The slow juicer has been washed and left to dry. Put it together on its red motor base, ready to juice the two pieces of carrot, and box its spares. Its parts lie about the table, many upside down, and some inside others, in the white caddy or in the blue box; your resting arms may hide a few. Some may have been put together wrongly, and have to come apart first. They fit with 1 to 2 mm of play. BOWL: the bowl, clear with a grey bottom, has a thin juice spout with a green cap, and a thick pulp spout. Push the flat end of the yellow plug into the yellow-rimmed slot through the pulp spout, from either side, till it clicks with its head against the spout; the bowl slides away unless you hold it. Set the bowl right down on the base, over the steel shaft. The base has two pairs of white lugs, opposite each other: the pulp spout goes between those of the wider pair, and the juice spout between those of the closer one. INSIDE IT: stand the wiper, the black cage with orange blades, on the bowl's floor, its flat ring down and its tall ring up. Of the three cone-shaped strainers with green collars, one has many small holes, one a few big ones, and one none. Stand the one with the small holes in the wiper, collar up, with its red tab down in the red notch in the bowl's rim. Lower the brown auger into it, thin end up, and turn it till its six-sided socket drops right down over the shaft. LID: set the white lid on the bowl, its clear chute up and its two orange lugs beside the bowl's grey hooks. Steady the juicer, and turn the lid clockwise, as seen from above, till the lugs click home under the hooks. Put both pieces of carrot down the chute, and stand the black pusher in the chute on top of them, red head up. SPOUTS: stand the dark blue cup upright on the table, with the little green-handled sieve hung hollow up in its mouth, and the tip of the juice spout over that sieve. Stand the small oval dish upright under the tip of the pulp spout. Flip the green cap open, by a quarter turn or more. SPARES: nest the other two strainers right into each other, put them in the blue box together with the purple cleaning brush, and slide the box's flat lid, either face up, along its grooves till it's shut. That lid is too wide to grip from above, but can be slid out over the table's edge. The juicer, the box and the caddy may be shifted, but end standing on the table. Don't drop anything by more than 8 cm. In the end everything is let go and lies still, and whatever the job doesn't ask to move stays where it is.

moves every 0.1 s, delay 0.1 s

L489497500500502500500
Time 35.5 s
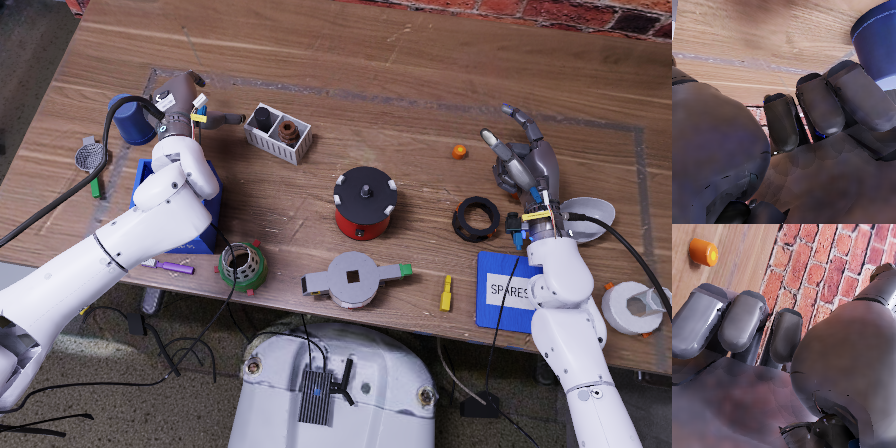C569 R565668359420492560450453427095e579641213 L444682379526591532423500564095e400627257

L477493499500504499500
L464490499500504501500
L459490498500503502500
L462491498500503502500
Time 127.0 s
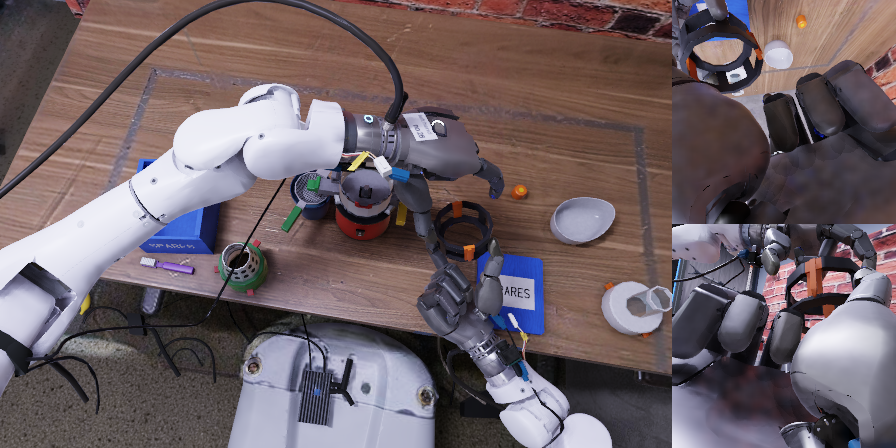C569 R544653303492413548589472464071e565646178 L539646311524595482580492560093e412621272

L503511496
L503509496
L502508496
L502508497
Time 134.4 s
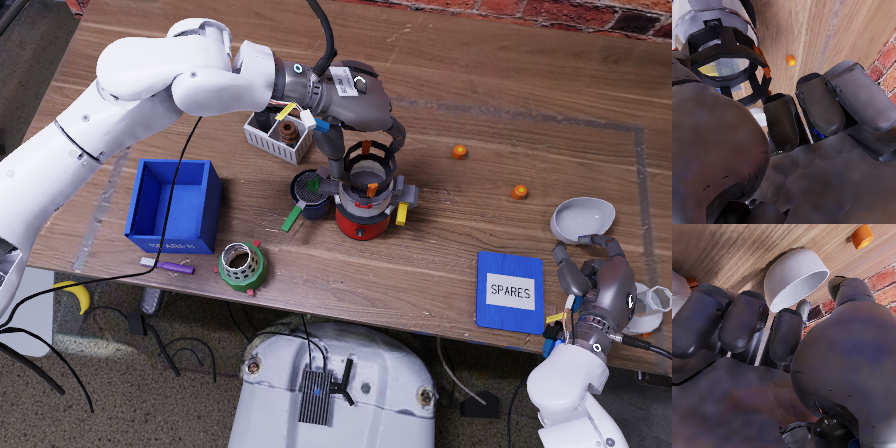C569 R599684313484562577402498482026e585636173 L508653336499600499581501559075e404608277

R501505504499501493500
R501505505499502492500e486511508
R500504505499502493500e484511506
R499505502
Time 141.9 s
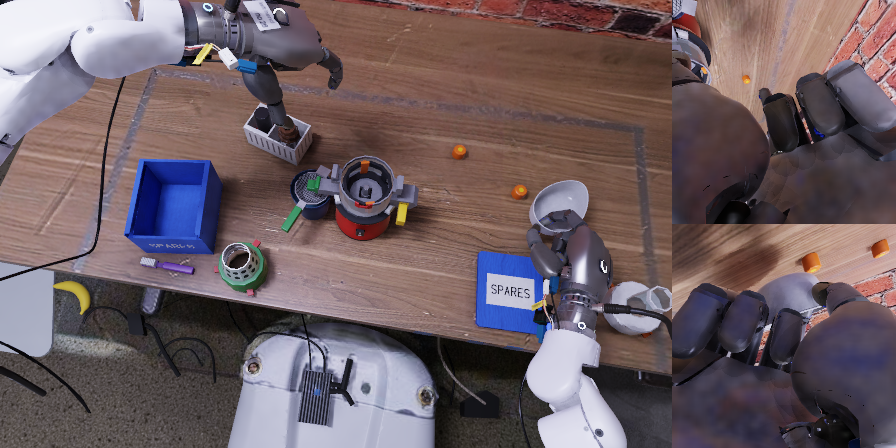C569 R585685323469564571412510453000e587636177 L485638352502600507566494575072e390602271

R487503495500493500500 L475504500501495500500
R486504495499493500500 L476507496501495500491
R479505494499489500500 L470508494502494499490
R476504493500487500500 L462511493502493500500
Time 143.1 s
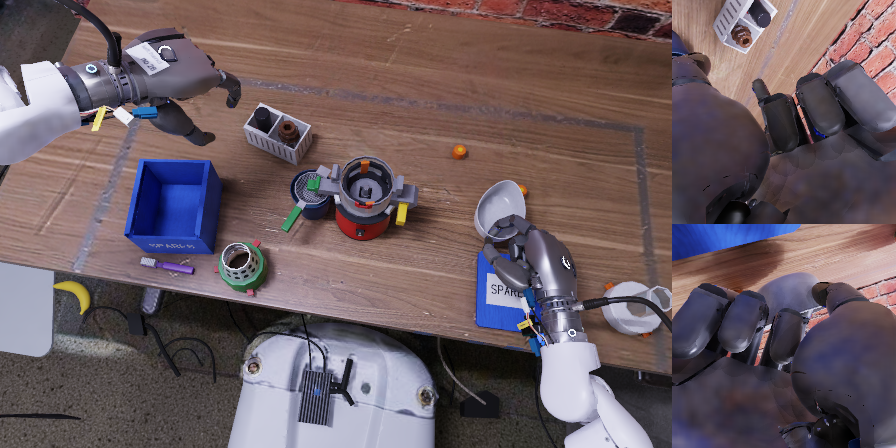C569 R563687318444564553438509422000e596629178 L453644347504599516545484588044e369589244

R485503497500493499500 L479523482499496502500
R486504497500493500500 L482525479499496501491e495507474
R480505496500489500500 L479526476500495500491e495531462
R476505496500488500500 L476530472499493498500
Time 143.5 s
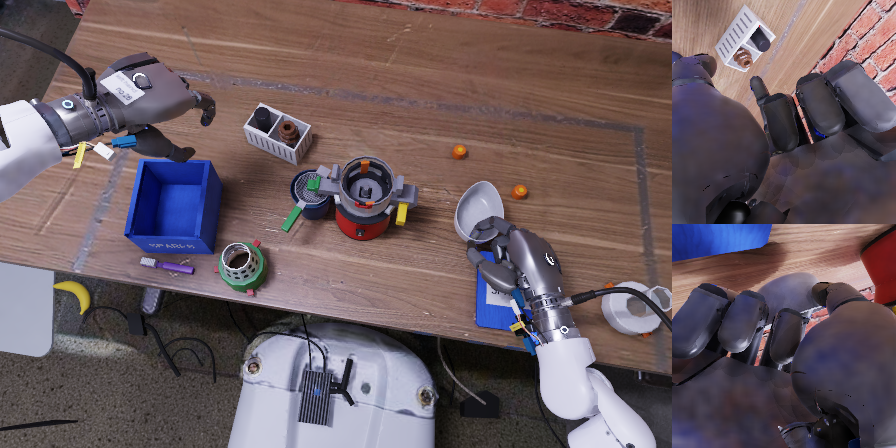C569 R555688316437564545449510415000e597629181 L445650342501598520539481590035e366587234

R486503498500493500500 L485521479498495497500
R486504498500493500500 L488519480499495498494e503530468
R482506498499490500500 L485520479502494499494e504531462
R478506498500488500500 L485525474501493497500
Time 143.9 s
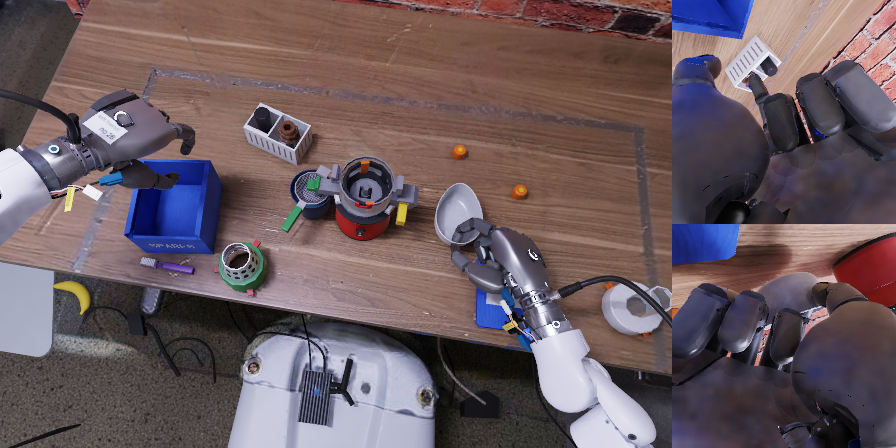C569 R548689315432564536460509409000e598629185 L437658335500598521532480593028e366598221

R487503500500493499500 L490517482500495498500
R491504501500495500500 L491519481500496498500
R488505500500494500500 L489521479501496499500
R486506500500493500500 L487529472500494499500
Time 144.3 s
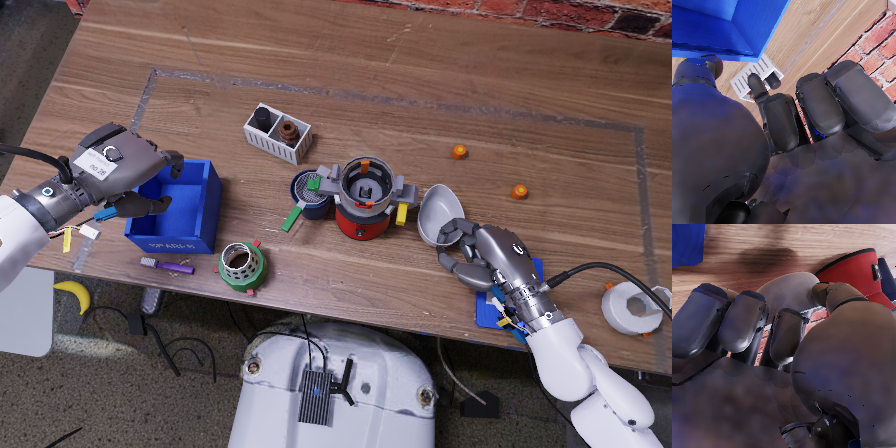C569 R542690315429564529471510405000e598630190 L433665328500597523525477594027e367604209

R491504501500496500500 L492519481500496499500
R497502501 L495520481
L495521482
R499502499 L495524479
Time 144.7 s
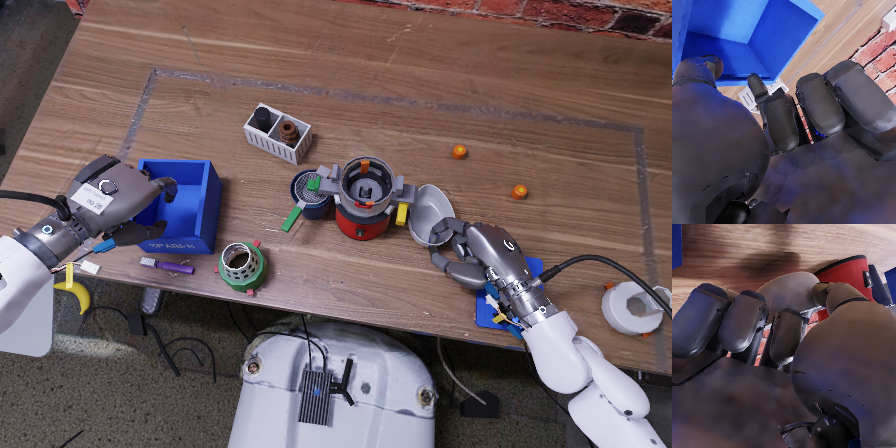C569 R540691315427564525475510404000e597631192 L429673321500597525521476595027e369606200

R499501499 L496521482
R499501499 L498514487
L499512491
L500511493
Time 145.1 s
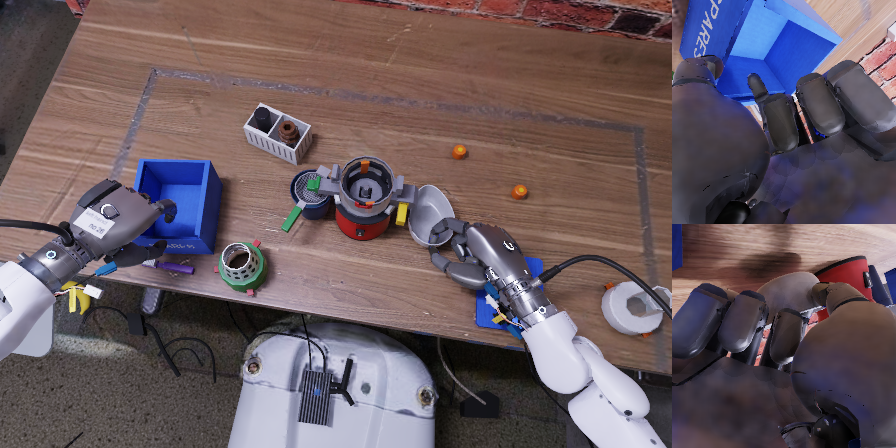C569 R540691315427564525475510404000e597631192 L428679316500597524521477595027e369607196

L499512494
L499510495
L499509495
L500508496
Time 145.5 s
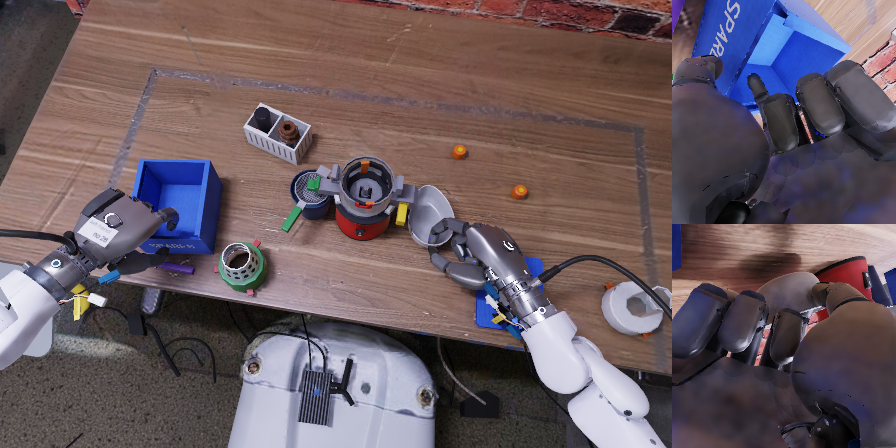C569 R540691315427564525475510404000e597631192 L428683314500597523521477595027e370607195

L500508496
L500506496
L500503498
L500502499
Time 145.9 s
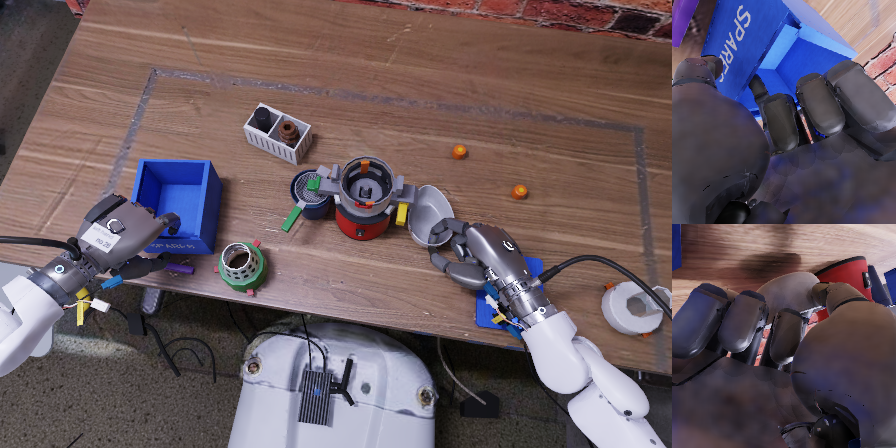C569 R540691315427564525475510404000e597631192 L428685313500597523521477595027e370608195

hold
hold
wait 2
R499501500500502501500
R499502501501504502500
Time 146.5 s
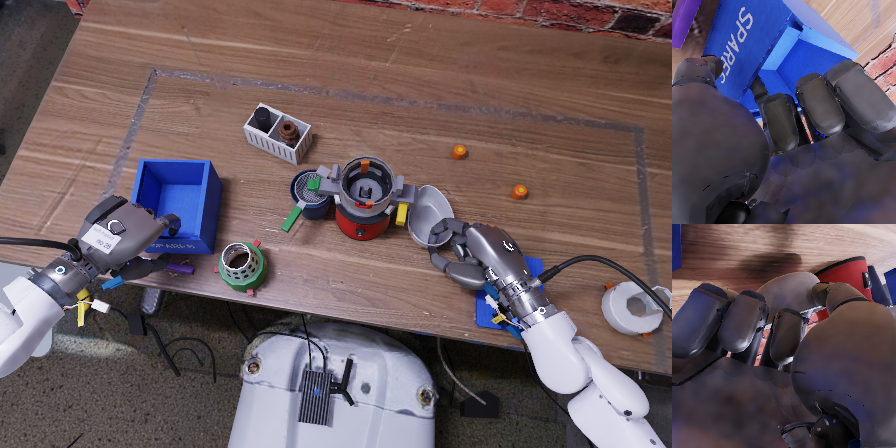C569 R539692315427564525475509404000e597631192 L428686313500597523521477595027e370608195

R498502502501505503500
R498502502501505503500
R495504502501503502500
R492505502
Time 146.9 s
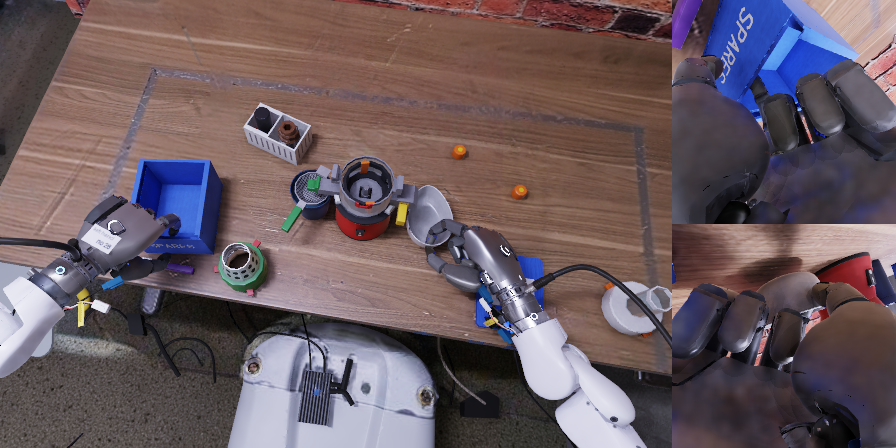C569 R538693315427561530469510405000e595633191 L428686313500597523521477595027e370608195

R492504502
R495501503
R496502503
R495502503
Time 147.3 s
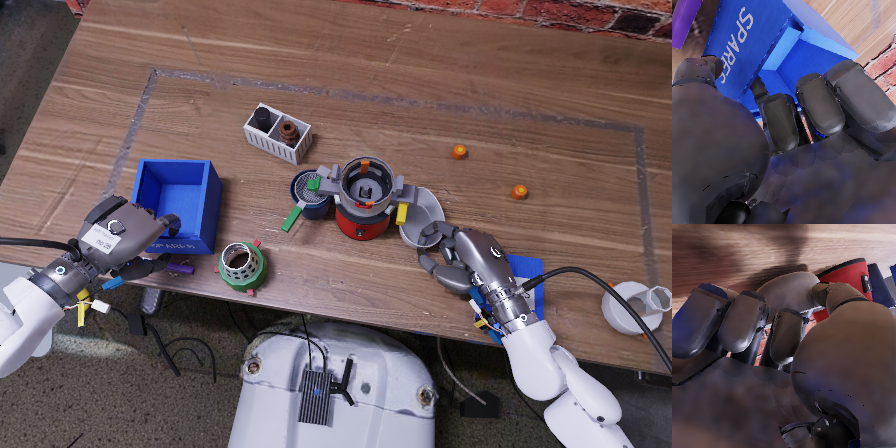C569 R535694315426561530469510405000e593635191 L428686313500597523521477595027e370608195

R494502503
R496502502
R498502501
R501502501
